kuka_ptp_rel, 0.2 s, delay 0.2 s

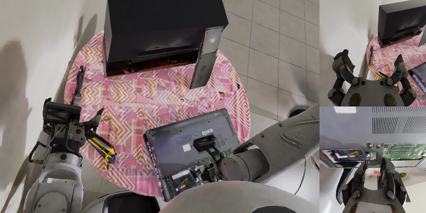R joints -154 68 110 -135 74 35 -16, 163 -187 57, -1 0 -100, 25 -97 0, 41. L joints 126 -66 -91 -136 72 8 -12, 362 247 234, 96 -14 -24, -15 -99 -3, 121. Camera 138 225 862, 31 -29 -90, -10 -96 28

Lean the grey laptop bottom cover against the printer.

R: PTP_REL {A1 3.98, A2 -2.42, A3 2.03, A4 -0.82, A5 2.45, A6 -0.69, A7 2.06}
R: GRIP(0.0)
